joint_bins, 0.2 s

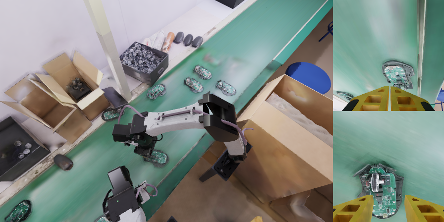R joints 40 117 87 -61 1 14, 288 14 61, -1 -1 -100, 45 -89 0, 31. L joints -17 67 40 -59 -23 85, 193 242 94, 18 36 -91, -97 21 -11, 0. Camera 80 115 811, 33 -34 -88, -72 -70 0

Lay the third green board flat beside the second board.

128 128 125 130 128 128 82 128 128 128 128 128 128 0
